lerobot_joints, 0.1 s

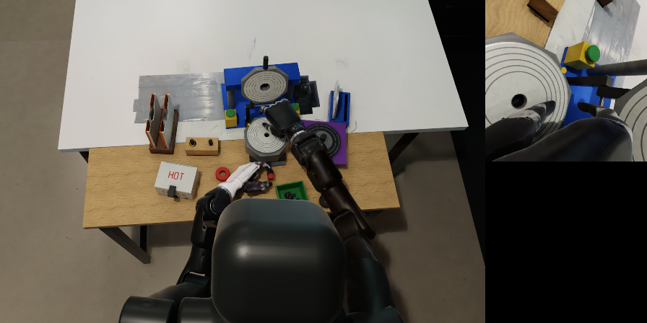R joints -50 -11 27 23 -59 2 23, 593 2 95, 33 51 -80, 74 39 55, 25, tips -19 85 181, -20 128 191, -27 87 128, -44 92 126, -64 97 121. L joints -17 -7 -6 -4 46 17 -41, 428 -32 31, -3 -87 -49, 100 -6 5, 30, tips -2 102 163, -4 156 169, 13 111 115, 30 104 112, 46 110 111. Camera -16 42 1180, 40 1 -92, 5 -100 1
{"right_j1.pos": -50.1, "right_j2.pos": -11.1, "right_j3.pos": 26.9, "right_j4.pos": 23.5, "right_j5.pos": -58.8, "right_j6.pos": 1.7, "right_j7.pos": 22.5, "right_grip.pos": 24, "right_thumb_x.pos": -19.1, "right_thumb_y.pos": 84.7, "right_thumb_z.pos": 181.3, "right_index_x.pos": -19.8, "right_index_y.pos": 128.4, "right_index_z.pos": 190.5, "right_middle_x.pos": -26.7, "right_middle_y.pos": 86.8, "right_middle_z.pos": 127.7, "right_ring_x.pos": -44.2, "right_ring_y.pos": 92.0, "right_ring_z.pos": 125.5, "right_little_x.pos": -63.9, "right_little_y.pos": 96.9, "right_little_z.pos": 120.8, "left_j1.pos": -17.2, "left_j2.pos": -6.9, "left_j3.pos": -5.9, "left_j4.pos": -4.5, "left_j5.pos": 45.7, "left_j6.pos": 16.6, "left_j7.pos": -41.4, "left_grip.pos": 33, "left_thumb_x.pos": -2.4, "left_thumb_y.pos": 102.0, "left_thumb_z.pos": 163.5, "left_index_x.pos": -3.7, "left_index_y.pos": 155.7, "left_index_z.pos": 168.7, "left_middle_x.pos": 12.7, "left_middle_y.pos": 111.1, "left_middle_z.pos": 115.0, "left_ring_x.pos": 29.8, "left_ring_y.pos": 104.4, "left_ring_z.pos": 112.1, "left_little_x.pos": 45.8, "left_little_y.pos": 109.8, "left_little_z.pos": 111.5}

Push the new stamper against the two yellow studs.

{"right_j1.pos": -51.1, "right_j2.pos": -11.4, "right_j3.pos": 26.4, "right_j4.pos": 22.7, "right_j5.pos": -58.5, "right_j6.pos": 2.0, "right_j7.pos": 24.2, "right_grip.pos": 31, "right_thumb_x.pos": -19.1, "right_thumb_y.pos": 84.9, "right_thumb_z.pos": 181.2, "right_index_x.pos": -19.9, "right_index_y.pos": 127.6, "right_index_z.pos": 190.4, "right_middle_x.pos": -26.7, "right_middle_y.pos": 86.8, "right_middle_z.pos": 127.7, "right_ring_x.pos": -44.2, "right_ring_y.pos": 92.0, "right_ring_z.pos": 125.5, "right_little_x.pos": -63.9, "right_little_y.pos": 96.9, "right_little_z.pos": 120.8, "left_j1.pos": -15.7, "left_j2.pos": -5.2, "left_j3.pos": -4.4, "left_j4.pos": -11.4, "left_j5.pos": 48.5, "left_j6.pos": 18.2, "left_j7.pos": -40.6, "left_grip.pos": 38, "left_thumb_x.pos": -2.3, "left_thumb_y.pos": 102.3, "left_thumb_z.pos": 163.4, "left_index_x.pos": -3.7, "left_index_y.pos": 155.7, "left_index_z.pos": 168.7, "left_middle_x.pos": 12.7, "left_middle_y.pos": 111.1, "left_middle_z.pos": 115.0, "left_ring_x.pos": 29.8, "left_ring_y.pos": 104.4, "left_ring_z.pos": 112.1, "left_little_x.pos": 45.8, "left_little_y.pos": 109.8, "left_little_z.pos": 111.5}
